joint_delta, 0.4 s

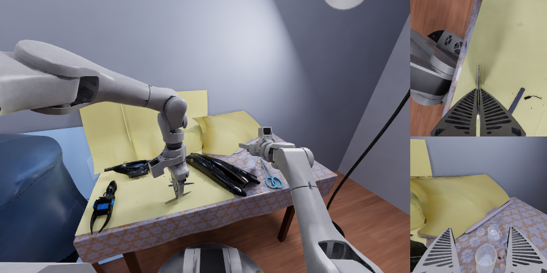R joints -68 0 1 -102 1 -54 1, 517 -222 126, 91 3 -42, 2 -100 -3, 119. L joints -19 23 122 -80 89 -66 15, 262 136 32, -1 0 -100, 83 55 -1, 3. Base. Camera -241 24 571, 89 0 -46, 0 -100 0

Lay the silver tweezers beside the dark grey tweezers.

L465451582515705638725497 B500500500
